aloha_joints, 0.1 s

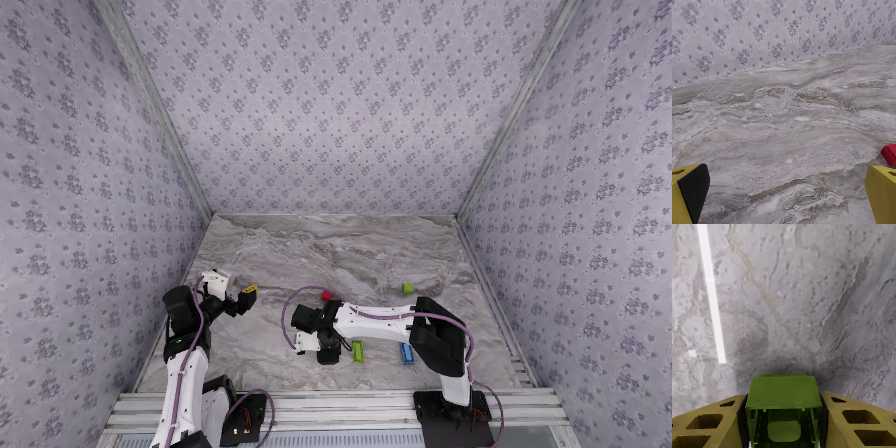R joints 67 113 79 -53 -1 -25, 142 35 25, 1 3 -100, 100 3 1, 31. L joints 21 46 22 1 49 16, 286 287 191, 85 -45 -26, -47 -88 2, 81. Camera -119 37 875, 68 -3 -73, -2 -100 3
[0.373, 0.797, 0.383, 0.023, 0.855, 0.281, 0.87, 1.178, 1.980, 1.375, -0.929, -0.010, -0.437, 0.33]

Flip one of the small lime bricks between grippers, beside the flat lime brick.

[0.387, 0.806, 0.381, 0.020, 0.846, 0.296, 0.88, 1.176, 1.991, 1.344, -0.960, -0.018, -0.440, 0.22]
